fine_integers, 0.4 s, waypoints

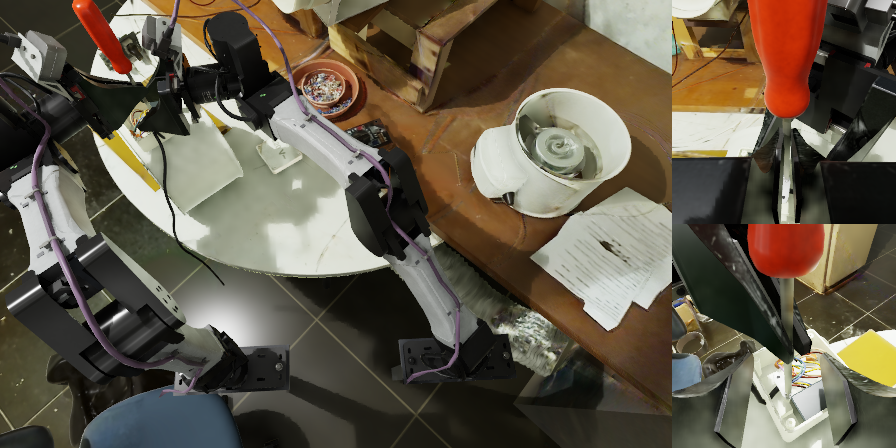R 396 315 259, -14 99 -1, 99 14 -3, 56. L 398 309 307, 71 -70 -1, -70 -71 2, 5. Camera -44 24 798, 38 -2 -92, -5 -100 0
39598,31493,25926,-11295,-12623,-10783,5557,39846,30868,30747,17810,-7042,17427,542

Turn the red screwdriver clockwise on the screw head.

39622,31497,25924,-11104,-12695,-10780,5109,39798,30842,30823,17889,-6983,17536,0
